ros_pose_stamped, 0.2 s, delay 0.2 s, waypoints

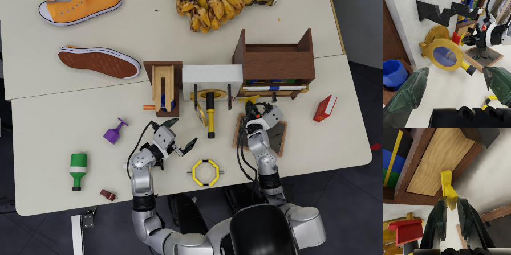R 381 -133 54, 85 -18 -50, -52 -51 -69, 14. L 330 94 119, 45 -85 -28, -86 -50 12, 82. Camera 140 118 1106, 19 -4 -98, -21 -98 0
right_pose: {position: {x: 0.3813, y: -0.1331, z: 0.0537}, orientation: {x: -0.732, y: 0.465, z: -0.467, w: 0.174}}
right_gripper: {position: 0.0143}
left_pose: {position: {x: 0.3303, y: 0.0939, z: 0.1189}, orientation: {x: 0.710, y: -0.366, z: 0.495, w: 0.341}}
left_gripper: {position: 0.0818}

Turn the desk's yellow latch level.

right_pose: {position: {x: 0.3819, y: -0.1304, z: 0.0548}, orientation: {x: -0.695, y: 0.517, z: -0.450, w: 0.216}}
right_gripper: {position: 0.0065}
